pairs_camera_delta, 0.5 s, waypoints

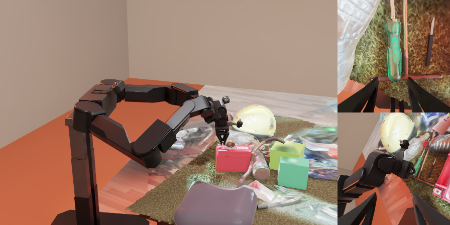R 209 5 1717, 41 21 88, 34 86 -37, 55. L 279 147 1918, 11 94 34, -7 34 -94, 45. Base. Camera 853, 0 -94 -34

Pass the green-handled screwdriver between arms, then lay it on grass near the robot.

R: position x=-2 y=+1 z=-2 rotation rx=+0.0 ry=+0.1 rz=+0.0 grip=+1 | L: position x=+0 y=+1 z=-4 grip=-1 | base forward=+0 left=+0 turn_left=+0.0
